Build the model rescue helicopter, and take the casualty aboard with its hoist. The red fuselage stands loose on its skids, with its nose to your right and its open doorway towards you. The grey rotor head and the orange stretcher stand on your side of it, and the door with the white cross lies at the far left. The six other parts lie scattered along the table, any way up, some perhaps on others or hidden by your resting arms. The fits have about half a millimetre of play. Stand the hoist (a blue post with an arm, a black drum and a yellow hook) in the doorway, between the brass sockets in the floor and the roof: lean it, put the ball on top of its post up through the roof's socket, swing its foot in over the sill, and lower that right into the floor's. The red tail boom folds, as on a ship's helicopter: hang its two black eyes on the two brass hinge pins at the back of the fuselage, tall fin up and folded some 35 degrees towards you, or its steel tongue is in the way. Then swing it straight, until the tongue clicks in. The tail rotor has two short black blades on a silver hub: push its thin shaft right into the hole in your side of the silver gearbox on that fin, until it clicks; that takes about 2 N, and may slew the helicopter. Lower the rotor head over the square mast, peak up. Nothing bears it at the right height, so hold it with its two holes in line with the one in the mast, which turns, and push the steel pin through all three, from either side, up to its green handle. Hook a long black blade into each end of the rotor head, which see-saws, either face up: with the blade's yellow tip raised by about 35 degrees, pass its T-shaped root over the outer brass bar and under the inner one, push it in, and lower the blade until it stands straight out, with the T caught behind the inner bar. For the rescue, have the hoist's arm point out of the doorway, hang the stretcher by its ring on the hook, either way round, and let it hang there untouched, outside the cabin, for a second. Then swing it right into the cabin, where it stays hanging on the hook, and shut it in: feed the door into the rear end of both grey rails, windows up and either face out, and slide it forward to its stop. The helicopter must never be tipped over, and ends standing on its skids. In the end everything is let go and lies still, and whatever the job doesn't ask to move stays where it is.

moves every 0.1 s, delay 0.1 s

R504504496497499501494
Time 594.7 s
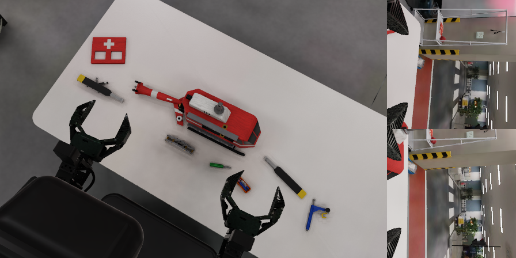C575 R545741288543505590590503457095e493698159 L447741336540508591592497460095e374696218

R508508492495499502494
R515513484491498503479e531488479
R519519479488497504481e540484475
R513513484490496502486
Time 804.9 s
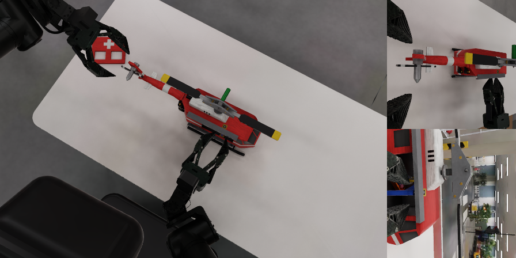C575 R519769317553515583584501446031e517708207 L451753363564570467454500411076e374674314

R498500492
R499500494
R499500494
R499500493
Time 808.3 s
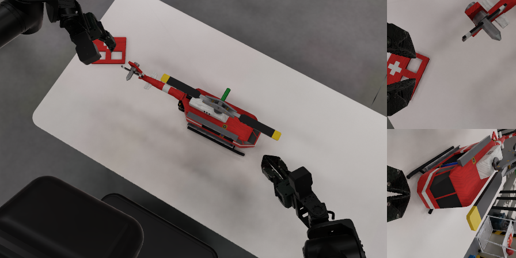C575 R553777305463557573589499545000e562679199 L432768382516599503408516465033e379668319

R506509514 L494513507511509506500
R504507509 L495517506511511507500
R501500506 L496517506511512507500
R500498503 L497516506511511507500
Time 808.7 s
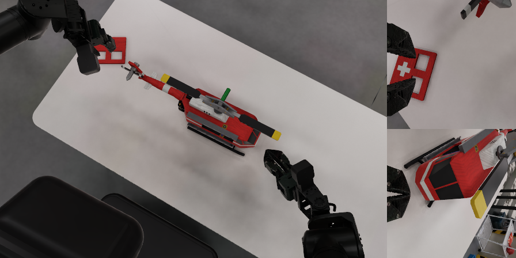C575 R555780308463557573589499545000e559683203 L429774387508598518402512482033e378669318

R500498502 L498514503509510506500
R500498502 L498511501506507504500
R500498502 L498508502506505504500
L498508503506505503500
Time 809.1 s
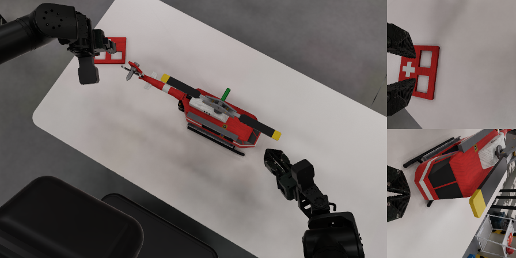C575 R555780308463557574589499545000e559683203 L428778389503596529400506493033e377670318

L499508501504505503500
L497507501504504503500
L500505501503503502500
L500506500503504502500
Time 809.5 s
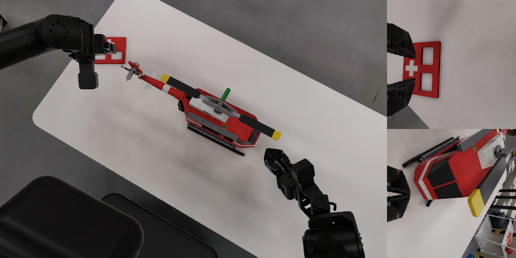C575 R555779308463557574589499545000e559682203 L427780390502594534400502499033e377671317

L500506502504504502500
L500505499502502501500
L501502498
hold
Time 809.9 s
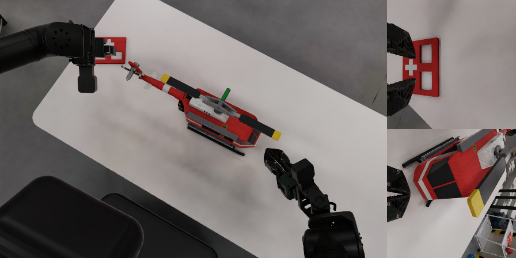C575 R555779308463557574589499545000e559682203 L426782390501593537400500502033e377672317

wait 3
L501504501502500500500
L501508503503500500500
L501517502505500500500
L499520504507499500500
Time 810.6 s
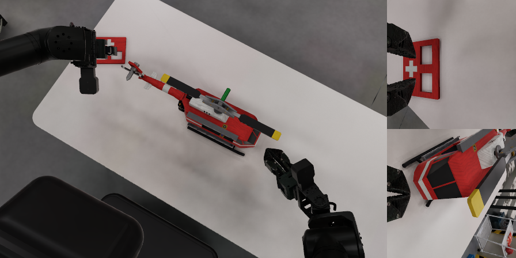C575 R555779308463557574589499545000e559682203 L427784392502591542400501502033e378674316

L498518500505499501500
L498514501
L499511504502499500500
L498510504
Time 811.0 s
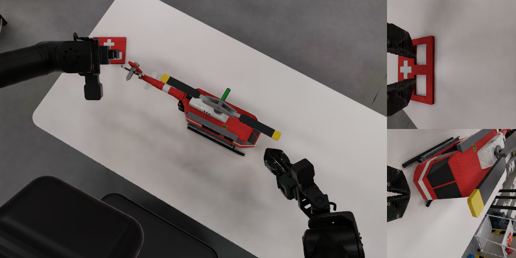C575 R555779308463557574589499545000e559682203 L427790394501588547400501501033e381677314

L498508501
L498506502
L498506504
L499507504
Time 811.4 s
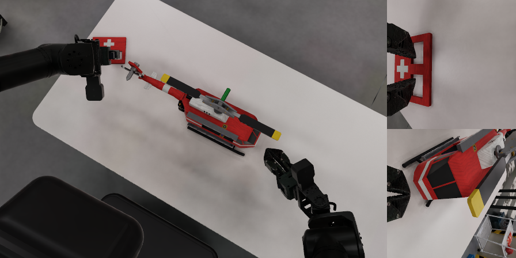C575 R555779308463557574589499545000e559682203 L427793394501588548400501501033e383679314

L499504503
L499504502
L499504502
L499503501
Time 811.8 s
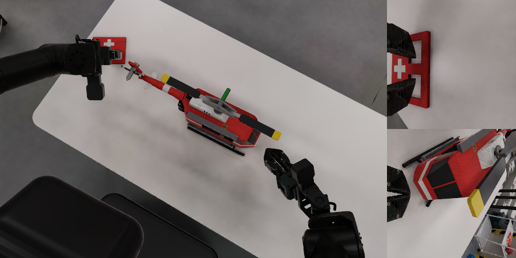C575 R555779308463557574589499545000e559682203 L427794395501588548400501501033e385680314

hold
hold
hold
hold
L500500500501500501467
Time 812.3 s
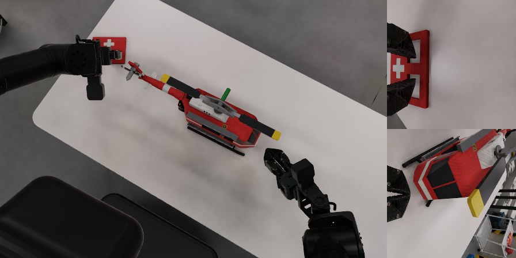C575 R555779308463557574589499545000e559682203 L427795395501588548400501501033e386680314

L500500500501500500467
L501500499500500500477
L499501499500500500483
L499501499500500500483
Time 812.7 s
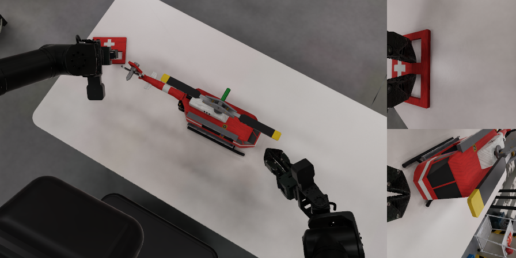C575 R555779308463557574589499545000e559682203 L427794396501588548400500501018e386680314

L500501499500500500483
L500500499
L499500499
L500499500
L500498500
L500491500
L500485501
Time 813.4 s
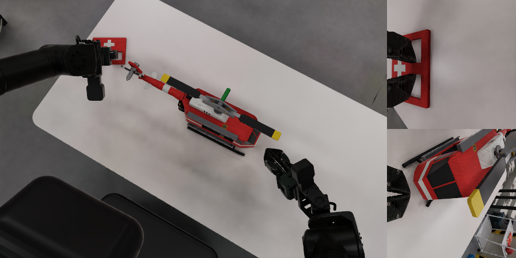C575 R555779308463557574589499545000e559682203 L427794395500588548400500501018e384679314

L501477503
L502472504
L502476505
L502482504
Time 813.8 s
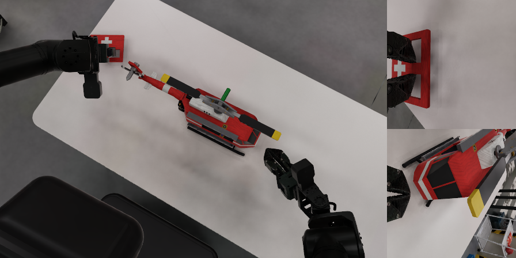C575 R555779308463557574589499545000e559682203 L426786395500588548400500501018e379676315

L502490503
L502495503
L502497503
L501497503
